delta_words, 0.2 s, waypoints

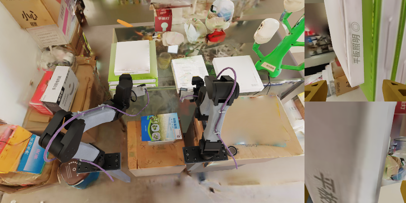R 221 874 577, -11 32 94, -4 -95 32, 92. L -145 749 523, -1 38 92, -4 92 -38, 53. Camera 896, -2 88 47, 100 2 0

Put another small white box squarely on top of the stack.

R left 1 down 1 away 5 tipaway 0 open 1 L left 25 up 7 near 22 cw 3 tipright 1 open 40
